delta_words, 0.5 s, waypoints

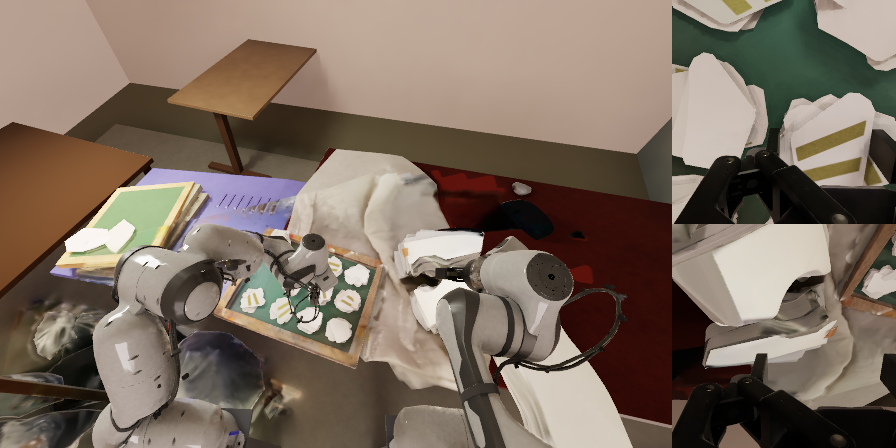R 314 693 385, 0 87 49, -100 -3 5, 89. L -78 1064 514, -2 100 0, 11 0 99, 73. Camera 1094, 0 78 63, 100 1 0

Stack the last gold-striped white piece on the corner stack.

R open 1 L left 1 up 1 away 1 tipright 1 close 22
